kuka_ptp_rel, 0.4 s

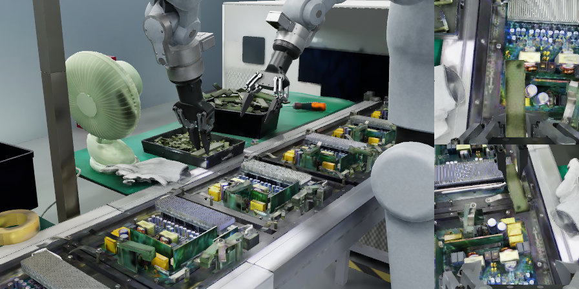R joints -134 -61 77 112 89 -20 -9, 399 41 156, 10 56 -82, 99 -17 0, 80. L joints 119 51 -47 -105 -69 12 32, 422 196 112, 2 -30 -95, -100 -7 -1, 22. Camera -253 948 449, 61 -73 -31, -76 -64 0

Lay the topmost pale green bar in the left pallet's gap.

R: PTP_REL {A1 1.28, A2 2.70, A3 -1.60, A4 1.53, A5 -1.71, A6 0.49, A7 -1.01}
R: GRIP(101.8)
L: PTP_REL {A1 -1.01, A2 -6.67, A3 -0.04, A4 -6.36, A5 -9.23, A6 9.72, A7 -11.77}
L: GRIP(0.0)
